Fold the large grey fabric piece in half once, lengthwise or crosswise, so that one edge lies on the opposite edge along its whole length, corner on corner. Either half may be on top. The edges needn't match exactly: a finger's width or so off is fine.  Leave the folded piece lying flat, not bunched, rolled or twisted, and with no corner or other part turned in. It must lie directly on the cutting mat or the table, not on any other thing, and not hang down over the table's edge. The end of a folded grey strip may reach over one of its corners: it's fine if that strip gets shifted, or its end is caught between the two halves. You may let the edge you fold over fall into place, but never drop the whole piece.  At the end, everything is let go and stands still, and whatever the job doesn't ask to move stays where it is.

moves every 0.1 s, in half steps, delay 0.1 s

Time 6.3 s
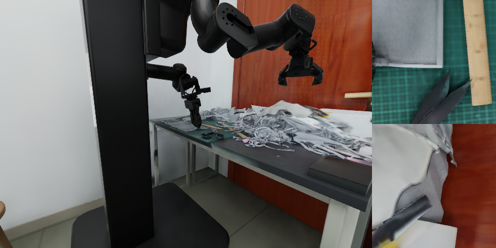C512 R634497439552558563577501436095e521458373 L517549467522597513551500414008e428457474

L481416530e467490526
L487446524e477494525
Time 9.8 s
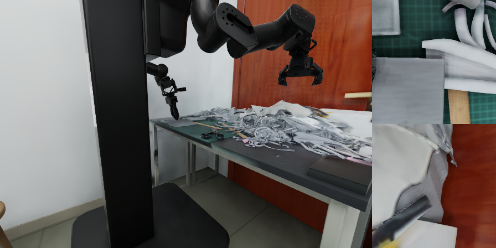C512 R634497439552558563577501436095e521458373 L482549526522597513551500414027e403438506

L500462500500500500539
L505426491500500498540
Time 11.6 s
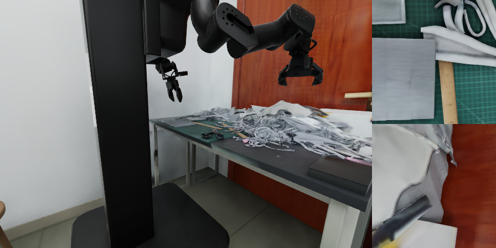C512 R634497439552558563577501436095e521458373 L485523517523597513551500414095e399436499

hold
hold
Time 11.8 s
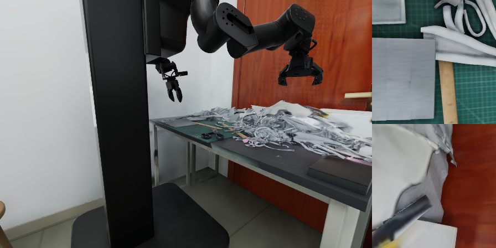C512 R634497439552558563577501436095e521458373 L485523517523597513551500414095e399436499

done
